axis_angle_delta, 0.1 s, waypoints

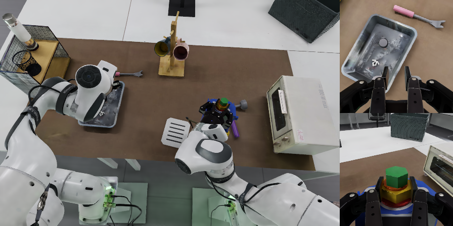R 357 -198 292, 84 -48 -26, -48 -87 4, 43. L 414 319 252, 40 18 -90, 43 -90 0, 30. Camera -40 12 1045, 41 1 -91, 6 -100 1

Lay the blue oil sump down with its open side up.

right position: 6.0 -0.6 -2.0; rotation: -0.12 0.99 -0.11 7.4; gripper: 0.4
left position: 0.0 0.0 0.1; rotation: -0.27 0.85 0.45 0.3; gripper: 3.0
